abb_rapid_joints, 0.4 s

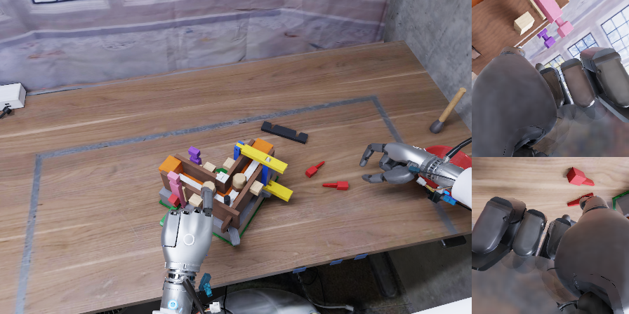R joints -94 -59 16 -106 -2 5 12, 466 -337 89, 19 55 -81, -95 32 0, 25, tips -31 -140 247, -30 -176 249, -8 -135 151, 11 -139 143, 32 -146 135. L joints 54 60 76 -132 84 64 15, 408 75 185, 80 -18 -58, 57 -8 82, 25, tips -21 150 239, -20 182 240, 0 141 147, 18 144 139, 35 150 128. Camera 48 86 883, 55 -12 -83, -21 -98 0
T_ROB_R: MoveAbsJ [-93.5,-58.8,16.2,-105.6,-2.4,4.6,11.8], vmax, fine, tool0;
T_ROB_R: g_MoveTo 25.3;
T_ROB_R: Set_thumb [-30.9,-140.2,246.8];
T_ROB_R: Set_index [-29.9,-175.7,249.3];
T_ROB_R: Set_middle [-8.2,-134.8,151.4];
T_ROB_R: Set_ring [11.0,-138.5,142.9];
T_ROB_R: Set_little [32.3,-146.0,135.2];
T_ROB_L: MoveAbsJ [54.3,59.5,76.0,-131.5,84.3,63.6,15.0], vmax, fine, tool0;
T_ROB_L: g_MoveTo 25.2;
T_ROB_L: Set_thumb [-21.2,150.0,239.3];
T_ROB_L: Set_index [-20.4,182.5,239.6];
T_ROB_L: Set_middle [0.2,141.2,146.5];
T_ROB_L: Set_ring [17.9,144.5,138.6];
T_ROB_L: Set_little [35.4,150.0,128.3];

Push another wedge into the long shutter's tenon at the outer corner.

T_ROB_R: MoveAbsJ [-93.4,-58.6,15.7,-105.3,-2.7,4.5,11.5], vmax, fine, tool0;
T_ROB_R: g_MoveTo 24.5;
T_ROB_R: Set_thumb [-30.9,-140.1,246.9];
T_ROB_R: Set_index [-30.0,-176.1,249.4];
T_ROB_R: Set_middle [-8.3,-134.9,151.3];
T_ROB_L: MoveAbsJ [57.2,59.6,73.6,-131.0,84.2,62.7,16.0], vmax, fine, tool0;
T_ROB_L: g_MoveTo 24.2;
T_ROB_L: Set_index [-20.4,182.5,239.7];
T_ROB_L: Set_ring [17.9,144.5,138.5];
